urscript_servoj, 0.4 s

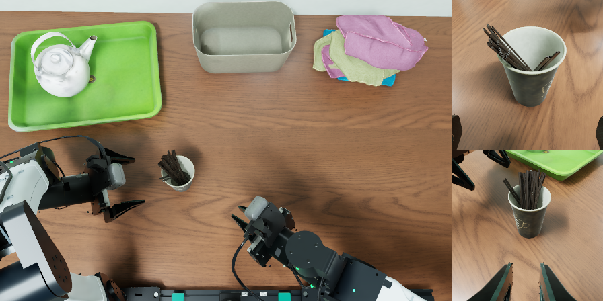R joints 60 42 17 0 9 4, 167 -14 163, 58 70 -41, 77 -64 0, 17. L joints 25 96 47 -59 62 110, 249 208 105, 26 -85 -45, -96 -29 0, 90. Camera 44 39 904, 33 -3 -94, -1 -100 3
servoj([1.0529, 0.7337, 0.2983, 0.0051, 0.1496, 0.0704]) # right
rq_move(207) # right
servoj([0.4431, 1.6731, 0.8134, -1.0307, 1.0822, 1.9246]) # left
rq_move(3) # left

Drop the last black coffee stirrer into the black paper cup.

halt
